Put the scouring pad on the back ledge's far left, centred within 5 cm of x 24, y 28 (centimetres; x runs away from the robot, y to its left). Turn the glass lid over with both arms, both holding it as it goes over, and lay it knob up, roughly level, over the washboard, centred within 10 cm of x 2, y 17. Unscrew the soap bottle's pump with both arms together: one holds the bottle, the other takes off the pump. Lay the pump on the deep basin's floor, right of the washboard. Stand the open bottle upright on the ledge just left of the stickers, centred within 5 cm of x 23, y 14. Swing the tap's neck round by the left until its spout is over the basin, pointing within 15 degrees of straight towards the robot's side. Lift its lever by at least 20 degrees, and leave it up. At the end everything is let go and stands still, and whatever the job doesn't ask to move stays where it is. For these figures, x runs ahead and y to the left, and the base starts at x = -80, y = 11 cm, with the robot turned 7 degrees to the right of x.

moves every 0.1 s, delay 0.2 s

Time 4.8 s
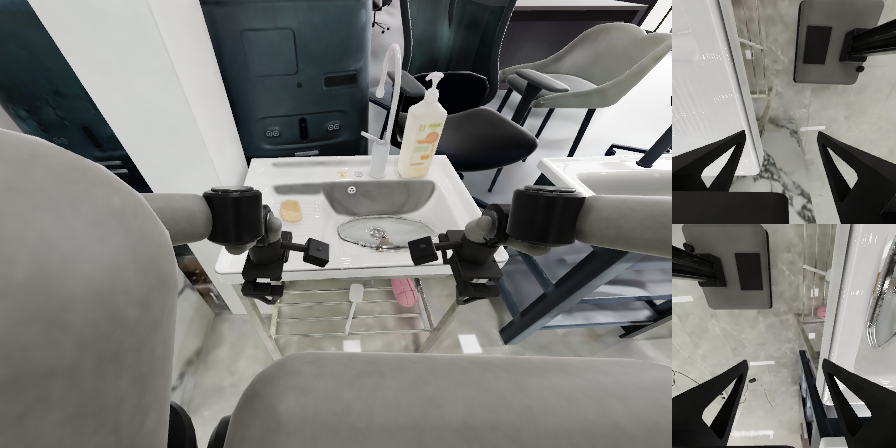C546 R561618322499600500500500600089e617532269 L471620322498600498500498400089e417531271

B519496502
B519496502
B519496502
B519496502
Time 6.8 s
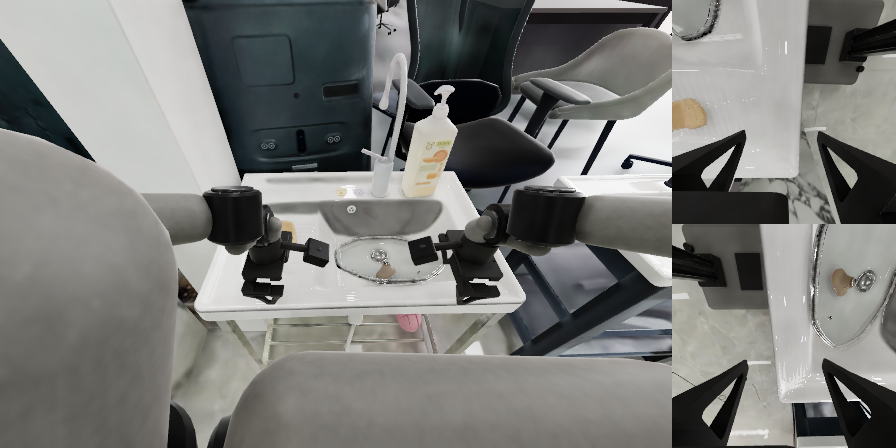C546 R558613319499600500502500600089e613526266 L468614320498600498499498400089e413526270

B520496502
B520496502
B520496502
B519495502
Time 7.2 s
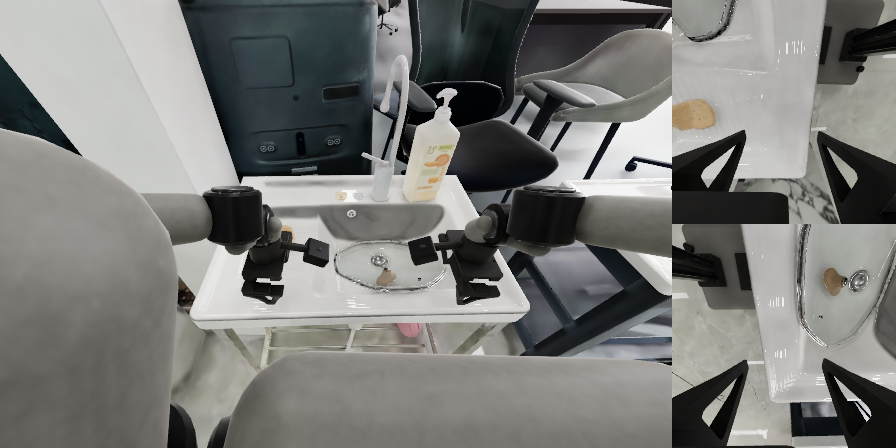C546 R560614318499600500501500600089e616528265 L471616319498600498499498400089e416527268

B519495503
B519495502
B519496502
B519496502
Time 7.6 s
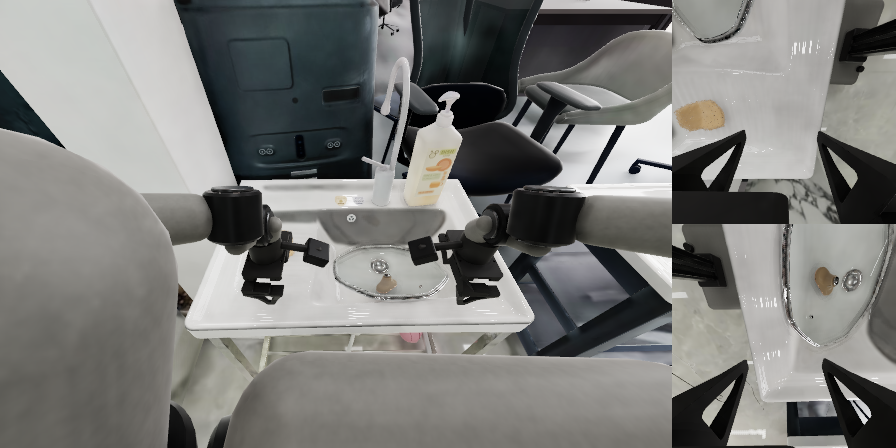C546 R562614324499600500501500600089e618527271 L472615324498600498500498400089e417527273

B519496502
B519496503
B519496502
B519496502
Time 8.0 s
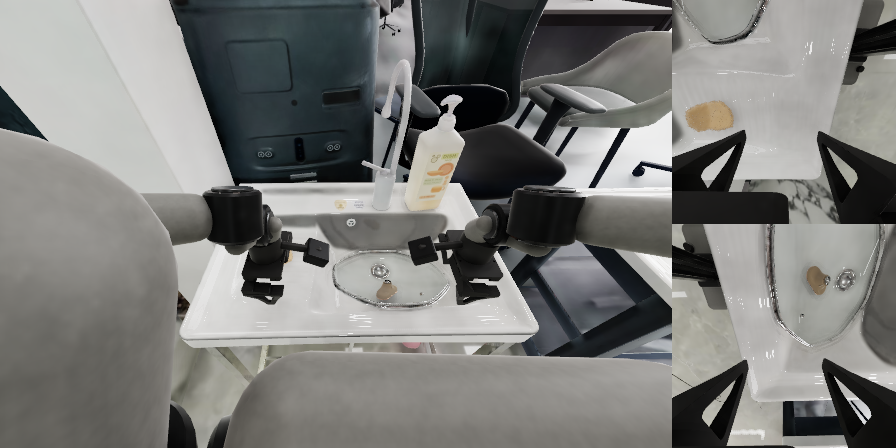C546 R560612320499600500501500600089e615526267 L470613321498600498499498400089e415525271

B519495502
B519495502
B520495502
B520496502
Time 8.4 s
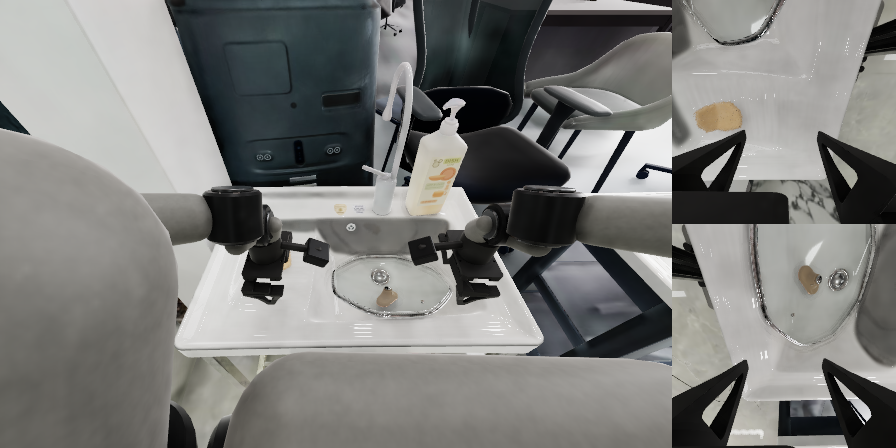C546 R559615320499600500501500600089e615529267 L469617321498600498499498400089e414528270

B520496502
B519496502
B514497502
B509497501
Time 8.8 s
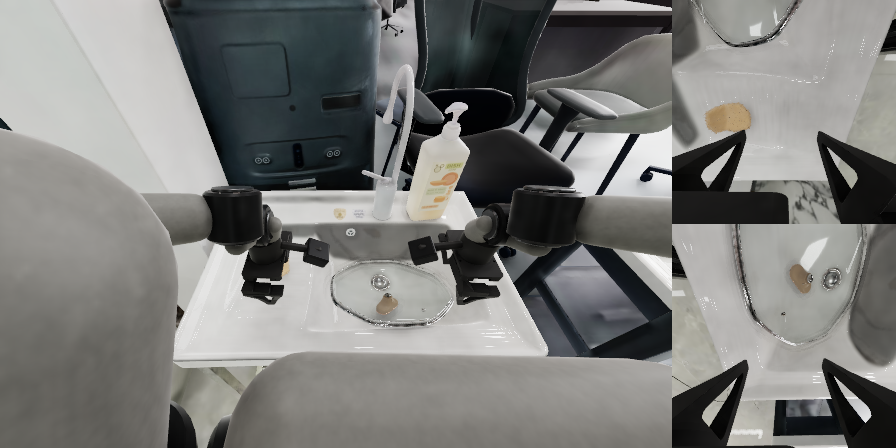C546 R561612318499600500501500600089e616526265 L471614319498600498499498400089e416525268

B505498501
hold
hold
hold
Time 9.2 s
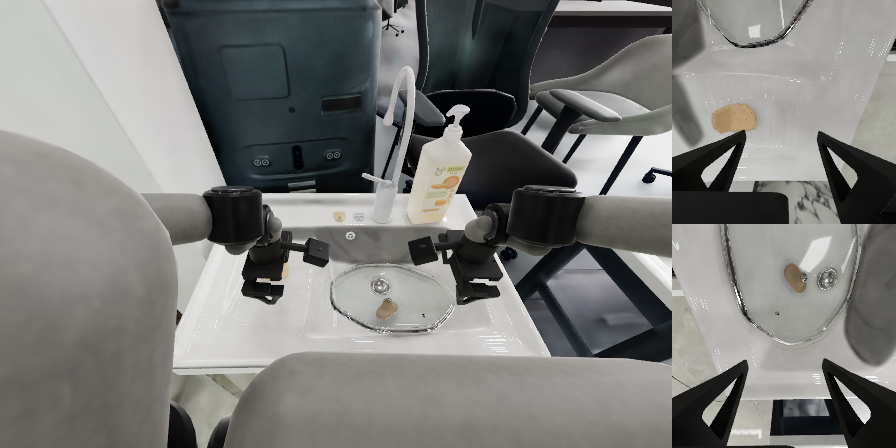C546 R560613316499600500502500600089e615527263 L470614318498600498498498400089e415526267

hold
L500501501500502500500
L499502503500504500500
L498504506499510500500
L495507508499513501500
L494507511500517502500e505490503
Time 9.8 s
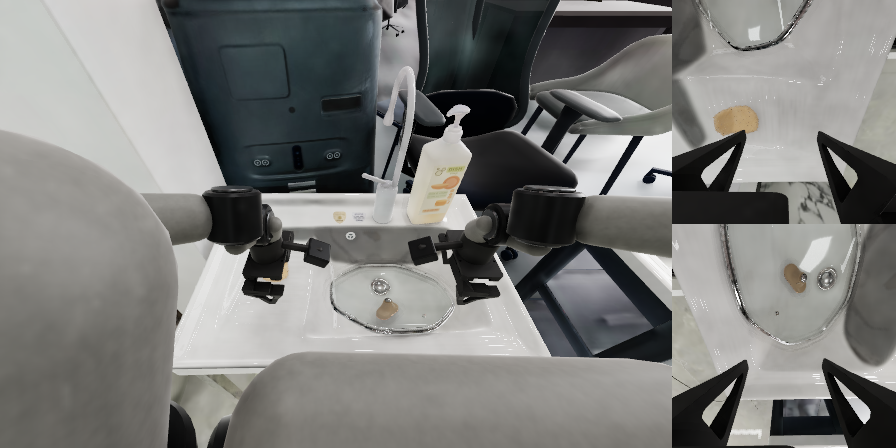C546 R560613316499600500502500600089e615527263 L470615319499600498492498400089e415525267

L495507513500519501500e506491505
L496505517500520501500
L496504519501520501500
L496506516500520501500
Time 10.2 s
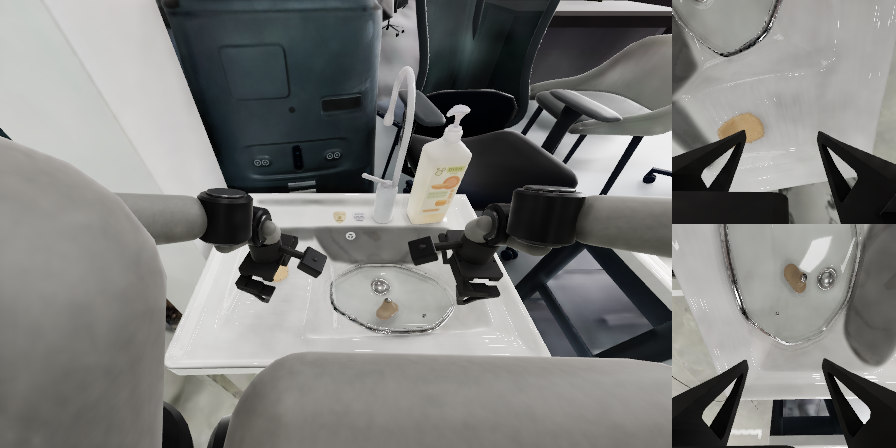C546 R560613316499600500502500600089e615527263 L468619322497600497467496406089e416524268

L496506516500520501500
L496507515500520501500
L497508514499520501500
L496509513498519501500
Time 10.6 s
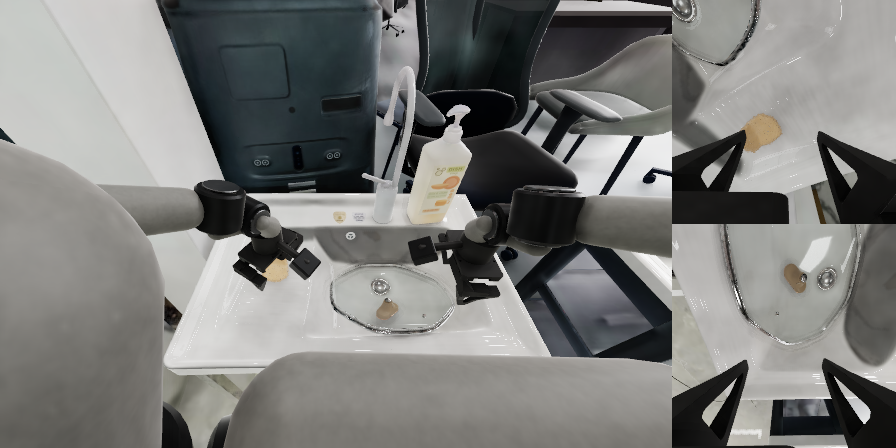C546 R560613316499600500502500600089e615527263 L467621329496600498442496419089e417525271

L497509514499519501500
L497509514499520501500
L497509513499520501500
L497509513499520501495
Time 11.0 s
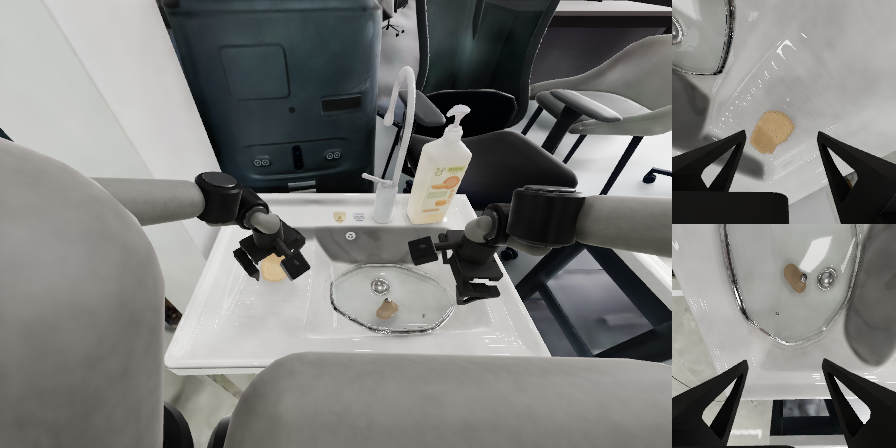C546 R560613316499600500502500600089e615527263 L465624334494600498422494438089e418527275

L497509513499520500495
L499509513500518500500
L499508511500515500500
L501507508499513500500
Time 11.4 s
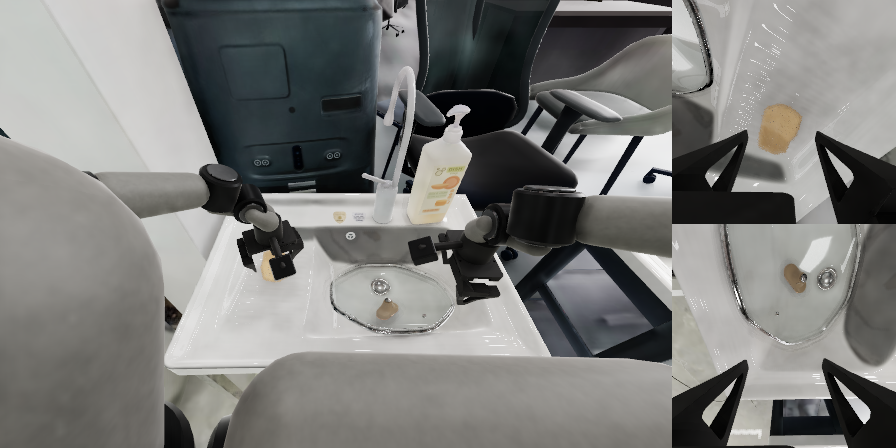C546 R560613316499600500502500600089e615527263 L463627339491600499408492461084e421531279

L501504506500507500500
L501503505500506500500
L500503505500507499500
L500504506500507500500
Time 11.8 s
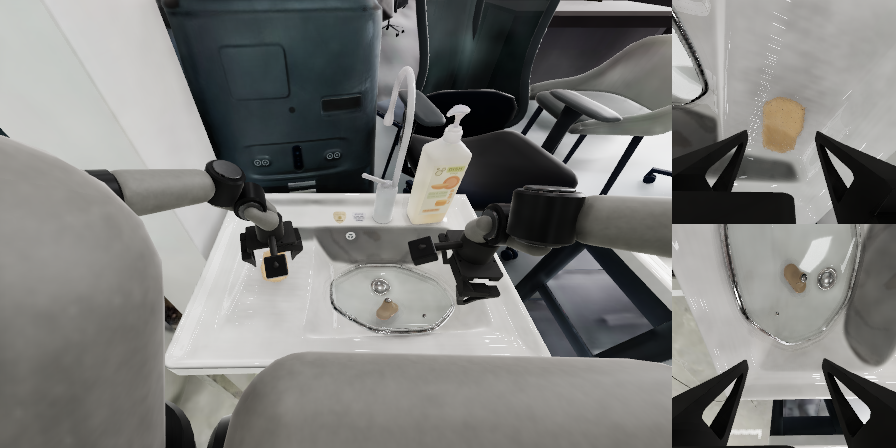C546 R560613316499600500502500600089e615527263 L463629341491600499404491474084e422533282

L500504505500507500500
L501503503499505500500
L500502503500504499500
L500503503500505500500
